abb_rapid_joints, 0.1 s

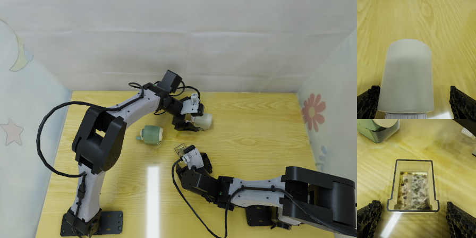R joints 72 95 28 19 33 30, 197 -19 14, 70 35 -62, 46 -89 2, 75. L joints -33 130 95 -33 49 60, 339 -66 48, -22 -76 -62, -97 25 4, 78. Camera 7 22 807, 41 -2 -91, -5 -100 0
T_ROB_R: MoveAbsJ [71.9,94.9,28.0,19.4,33.1,30.1], vmax, fine, tool0;
T_ROB_R: g_MoveTo 75.1;
T_ROB_L: MoveAbsJ [-33.0,130.1,94.6,-33.1,48.8,59.9], vmax, fine, tool0;
T_ROB_L: g_MoveTo 78.2;

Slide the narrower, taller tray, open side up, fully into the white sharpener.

T_ROB_R: MoveAbsJ [71.2,96.7,27.7,25.3,33.5,27.9], vmax, fine, tool0;
T_ROB_R: g_MoveTo 75.9;
T_ROB_L: MoveAbsJ [-33.5,130.7,93.9,-29.1,50.0,58.3], vmax, fine, tool0;
T_ROB_L: g_MoveTo 78.3;
